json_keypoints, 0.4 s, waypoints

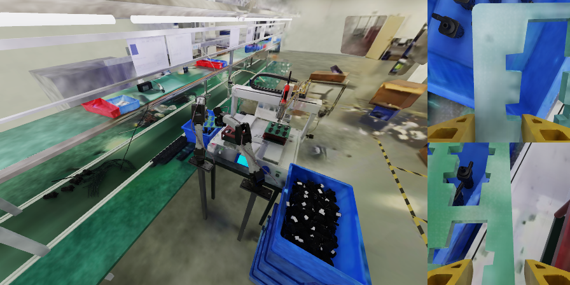R 375 249 320, 66 29 -69, 42 -91 2, 35. L 365 430 320, 28 13 -95, 42 -91 0, 30. Camera -639 -262 1052, 66 38 -64, 50 -87 0
{"right": {"points": [296.0, 213.9, 403.1, 363.7, 274.2, 319.8, 387.1, 223.9, 320.8]}, "left": {"points": [332.1, 414.6, 434.6, 375.7, 407.0, 320.3, 354.6, 452.4, 320.2]}}

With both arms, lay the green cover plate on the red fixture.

{"right": {"points": [294.0, 214.0, 404.1, 361.9, 274.0, 320.9, 384.9, 224.8, 321.9]}, "left": {"points": [331.6, 414.5, 435.7, 372.4, 413.9, 321.3, 356.5, 447.7, 321.6]}}
